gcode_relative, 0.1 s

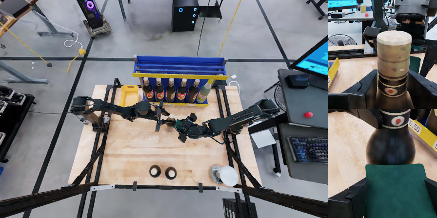R -10 -78 150, 40 70 -59, 88 -48 2, 51. L 13 -33 199, -11 -98 -17, -99 12 0, 28. Camera -252 7 929, 41 1 -91, 2 -100 0

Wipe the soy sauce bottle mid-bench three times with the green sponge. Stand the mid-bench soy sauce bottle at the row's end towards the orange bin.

T1 G91 G1 X1.0 Y1.6 Z-6.5 A0.6 B0.1 C-0.6 S10.7
T2 G91 G1 X0.2 Y0.3 Z0.0 A0.0 B0.0 C0.0 S0.0
